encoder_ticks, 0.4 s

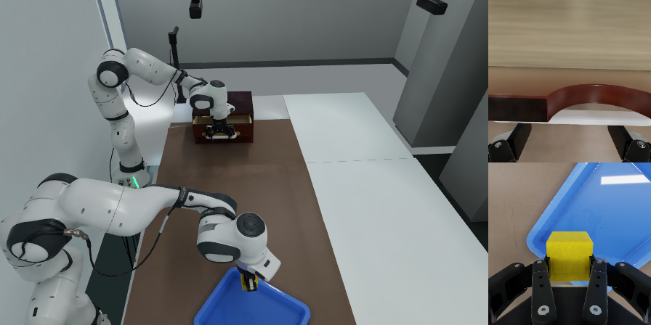R joints 4 3 -5 -116 10 119 -10, 564 -377 171, 0 15 -99, 8 -99 -14, 44. L joints 6 -9 -6 -137 2 129 -87, 476 456 114, 0 4 -100, 100 0 0, 87. Camera 518 -905 1111, 5 76 -65, 100 -6 0
2089,2079,1996,729,2167,3403,1938,44,2118,1949,1980,494,2072,3515,1054,87

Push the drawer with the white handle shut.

2080,2171,1978,685,2068,3541,1954,4,2163,1981,2029,529,2109,3520,1141,88
